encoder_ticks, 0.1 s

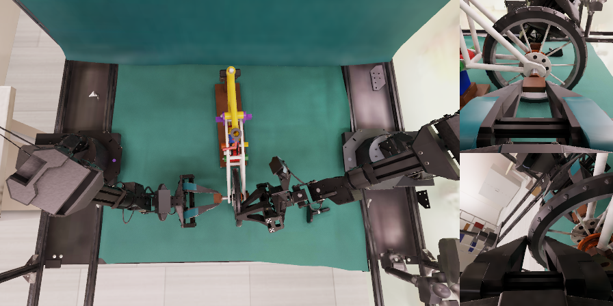R joints 22 12 47 10 -50 49, -168 -14 146, -27 95 -18, 61 2 -80, 17. L joints -35 31 51 -38 -84 6, -127 56 85, 7 -100 1, -100 -7 -1, 27. Camera -150 25 793, 22 -2 -97, 0 -100 2
2301,2188,2579,2158,1482,2609,17,1653,2402,2627,1614,1088,2114,27

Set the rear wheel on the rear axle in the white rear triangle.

2301,2188,2579,2158,1482,2609,0,1664,2403,2615,1628,1095,2121,0
